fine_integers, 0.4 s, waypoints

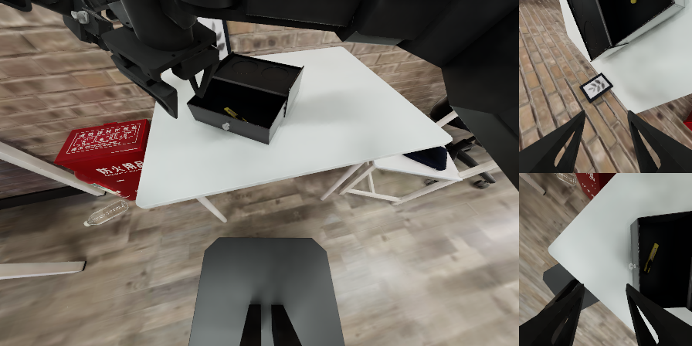R 444 151 149, 13 23 -97, 87 -49 0, 60. L 649 302 187, 67 -46 -58, -31 53 -79, 62. Base. Camera 218 24 299, 50 1 -87, 1 -100 -1
44411,15083,14945,-25861,-15045,-3455,5989,64881,30215,18689,-8287,22512,-10079,6224,0,0,0

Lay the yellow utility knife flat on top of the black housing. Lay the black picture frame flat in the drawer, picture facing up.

44412,15099,14929,-25852,-15057,-3474,5962,64882,30216,18707,-8268,22503,-10088,6236,1698,-939,33
